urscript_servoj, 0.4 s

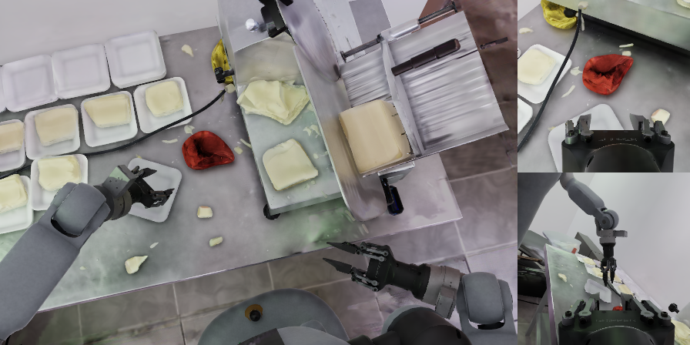R joints -135 80 76 135 24 34 -67, 186 -195 247, 65 74 -18, 71 -51 48, 32. L joints -4 -35 61 -100 -55 41 22, 507 83 101, 26 -48 -84, -92 -39 -7, 62. Camera 145 -21 1202, 26 -10 -96, -38 -93 0
servoj([-2.3602, 1.3996, 1.3222, 2.3633, 0.4179, 0.5996, -1.1650]) # right
rq_move(174) # right
servoj([-0.0770, -0.6196, 1.0613, -1.7502, -0.9565, 0.7239, 0.3772]) # left
rq_move(99) # left

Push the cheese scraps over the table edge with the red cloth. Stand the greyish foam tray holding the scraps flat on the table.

servoj([-2.1220, 1.4570, 0.9636, 2.3939, -0.1977, 0.6391, -1.0378]) # right
rq_move(200) # right
servoj([-0.2142, -0.9059, 1.2047, -1.4155, -0.8670, 0.6484, 0.6284]) # left
rq_move(115) # left
